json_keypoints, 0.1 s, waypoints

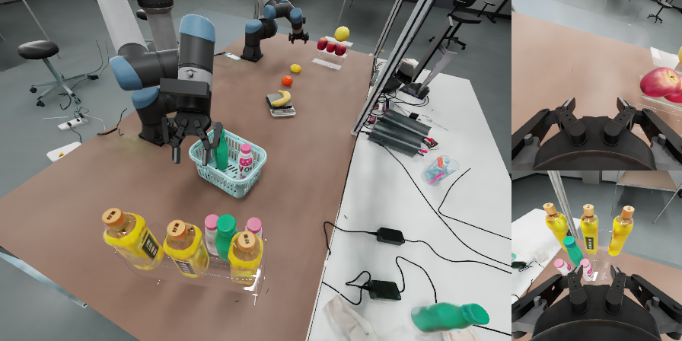R 494 -836 378, 27 -65 -71, -92 -38 0, 56. L 319 694 132, 4 65 -76, 97 16 18, 85. Camera 755 -1085 759, -23 59 -78, 90 43 7
{"right": {"points": [462.1, -758.0, 463.0, 529.8, -821.9, 378.1, 459.2, -851.0, 378.1]}, "left": {"points": [314.2, 615.9, 222.4, 369.5, 702.5, 141.2, 267.9, 686.2, 122.1]}}

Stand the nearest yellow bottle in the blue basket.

{"right": {"points": [462.0, -863.8, 502.0, 523.1, -933.3, 416.5, 450.0, -955.7, 416.8]}, "left": {"points": [315.6, 615.9, 222.1, 369.9, 702.6, 140.5, 268.3, 686.0, 122.1]}}
